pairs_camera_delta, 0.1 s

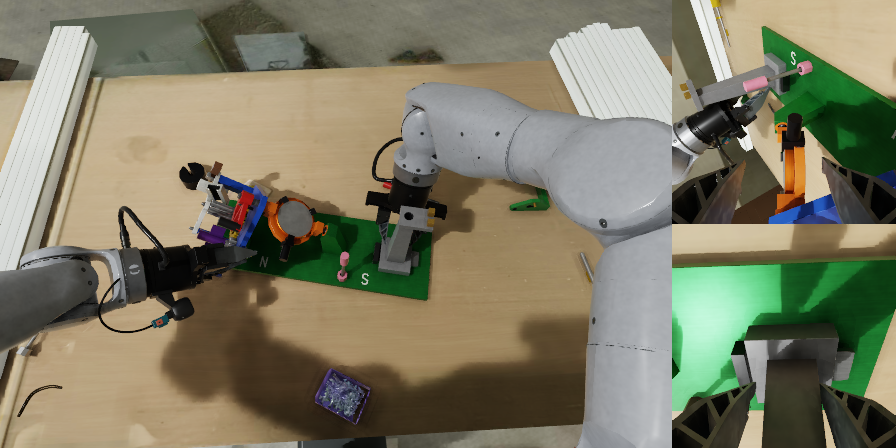R 116 33 772, -8 78 63, 98 18 -10, 39. L -148 48 658, 82 -13 55, -49 31 81, 49. Camera 757, 0 -46 -89

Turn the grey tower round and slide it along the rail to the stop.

R: position x=-5 y=+0 z=+0 rotation rx=-0.1 ry=-0.2 rz=+0.0 grip=-1 | L: position x=+0 y=+0 z=+0 grip=+1
